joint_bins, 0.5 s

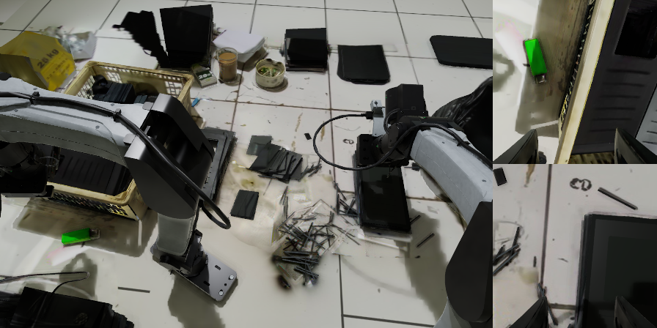R joints 30 110 86 -38 0 -1, 408 9 118, 41 24 -88, 52 -86 0, 46. L joints 111 77 80 -80 10 -18, -64 483 224, 8 28 -96, 79 57 23, 52. Camera -122 6 717, 48 32 -82, 55 -84 0

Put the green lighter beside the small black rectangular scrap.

128 128 128 128 128 128 120 154 162 121 138 130 128 119
